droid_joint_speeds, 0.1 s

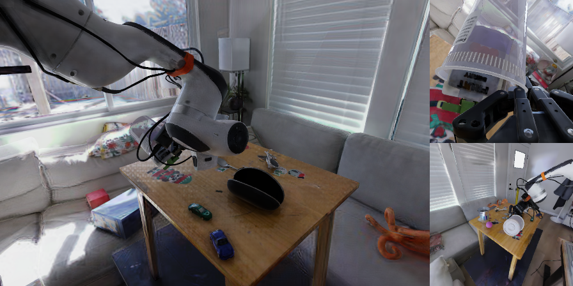R joints -5 3 -3 -127 78 103 12, 553 160 109, 17 94 -30, 79 5 61, 6. Camera 127 -465 400, 64 66 -39, 71 -71 -3

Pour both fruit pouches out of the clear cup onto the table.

[0.00, 0.03, 0.02, -0.02, 0.08, -0.03, -0.01, 1.00]
